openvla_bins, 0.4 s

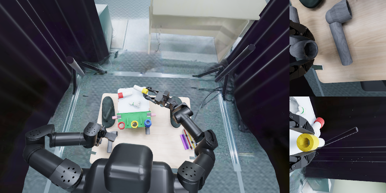R 4 -38 1121, -86 -42 28, 50 -78 38, 44. L -348 338 1129, -22 59 78, -27 73 -63, 47. Camera 1233, 1 -44 -90

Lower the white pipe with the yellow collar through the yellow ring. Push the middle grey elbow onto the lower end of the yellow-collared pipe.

121 137 96 133 152 93 0 154 121 123 156 142 82 7
